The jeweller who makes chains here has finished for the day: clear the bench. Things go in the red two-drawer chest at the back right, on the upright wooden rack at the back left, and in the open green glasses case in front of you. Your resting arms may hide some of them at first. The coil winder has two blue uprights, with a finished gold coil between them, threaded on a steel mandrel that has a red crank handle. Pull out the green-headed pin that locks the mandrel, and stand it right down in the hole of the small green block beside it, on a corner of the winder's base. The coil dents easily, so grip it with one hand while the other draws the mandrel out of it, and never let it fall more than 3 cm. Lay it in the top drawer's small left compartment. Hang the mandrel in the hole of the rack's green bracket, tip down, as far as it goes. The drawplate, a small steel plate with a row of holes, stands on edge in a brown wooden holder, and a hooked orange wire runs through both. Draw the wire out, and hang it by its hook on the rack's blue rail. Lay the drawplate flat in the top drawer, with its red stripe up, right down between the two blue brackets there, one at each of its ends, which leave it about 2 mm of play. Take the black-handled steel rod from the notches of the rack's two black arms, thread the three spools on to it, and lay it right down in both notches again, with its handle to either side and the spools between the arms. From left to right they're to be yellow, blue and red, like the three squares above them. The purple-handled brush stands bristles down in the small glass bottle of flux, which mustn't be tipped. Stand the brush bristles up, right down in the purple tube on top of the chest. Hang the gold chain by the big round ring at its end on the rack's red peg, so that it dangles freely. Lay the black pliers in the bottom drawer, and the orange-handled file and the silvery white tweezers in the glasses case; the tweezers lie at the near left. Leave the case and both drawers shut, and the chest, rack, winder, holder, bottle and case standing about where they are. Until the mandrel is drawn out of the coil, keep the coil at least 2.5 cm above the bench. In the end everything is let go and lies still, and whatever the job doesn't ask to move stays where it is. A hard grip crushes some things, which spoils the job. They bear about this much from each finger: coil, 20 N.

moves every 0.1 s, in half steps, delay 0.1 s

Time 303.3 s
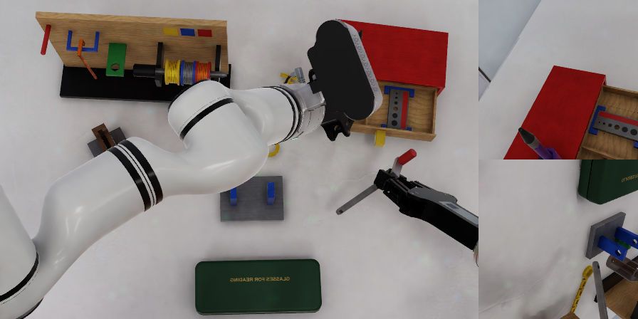C575 R541699299441555560425435486016e615622214 L535709328547579538530526408016e452629266

R500498502508494493500 L513498507e507486510
R500498504508494493500 L509496511504498500500
R500500504508494493500 L509496511
R498498502508494493500 L510498505504500500500
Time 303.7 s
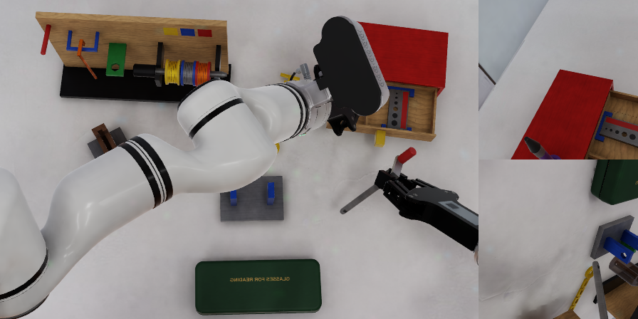C575 R541699299441555560423440479016e615622213 L536709330547579540532528409016e454628266

R498498502530474470500 L508498501483468483500
R500498502554452446500 L506500500464438467500
R500498502560444440500 L502502498457430463500
R498500500560444440500 L500504496455430463500
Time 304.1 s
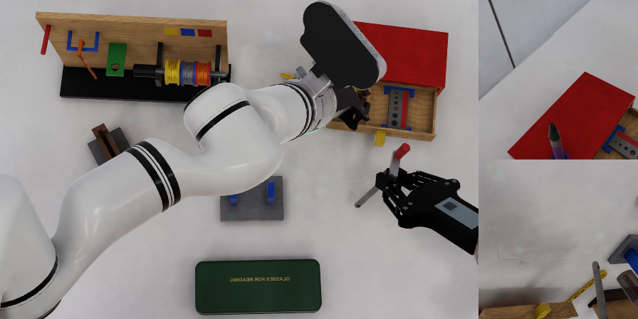C575 R541699299441555560421478443016e614623211 L537708330547578541566500425016e456630265

R500500502536468465500e491520481 L502502496474460480500
R500502500507494491500e493514486 L500502496494492496500e498498502
Le494494506
R498496504 L502496504
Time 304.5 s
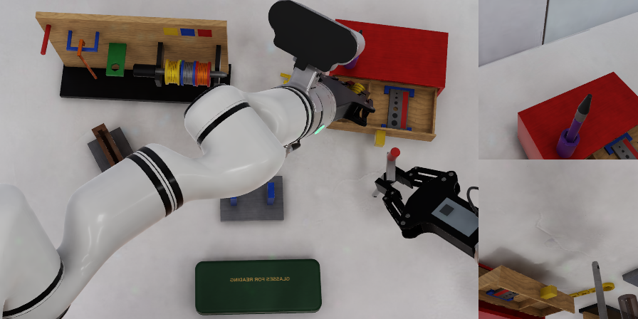C575 R541699299441555560428499430016e613625209 L537709330547579540577486438016e456631264

R500496506 L502496504
R500496504
hold
hold
